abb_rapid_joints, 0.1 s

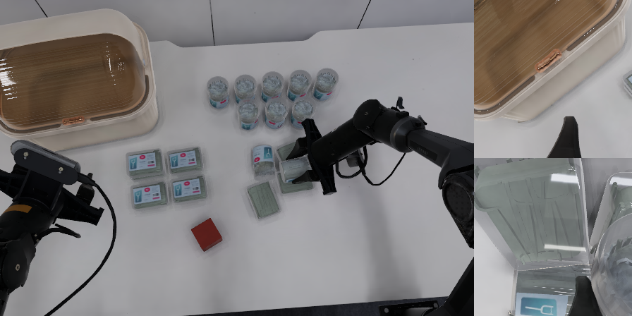R joints 10 118 -66 42 49 63, 334 -126 58, -7 54 -84, -99 -13 0, 47. L joints -3 59 -37 -1 25 32, 300 293 259, 73 -3 -68, -39 -84 -37, 65. Camera 85 28 845, 34 -3 -94, -9 -100 0
T_ROB_R: MoveAbsJ [10.4,118.0,-66.4,41.8,48.6,63.0], vmax, fine, tool0;
T_ROB_R: g_MoveTo 47.3;
T_ROB_L: MoveAbsJ [-2.9,58.6,-37.2,-0.8,25.1,31.5], vmax, fine, tool0;
T_ROB_L: g_MoveTo 65.0;

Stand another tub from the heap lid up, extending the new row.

T_ROB_R: MoveAbsJ [16.4,113.9,-72.6,31.2,52.0,73.9], vmax, fine, tool0;
T_ROB_R: g_MoveTo 41.3;
T_ROB_L: g_MoveTo 66.1;
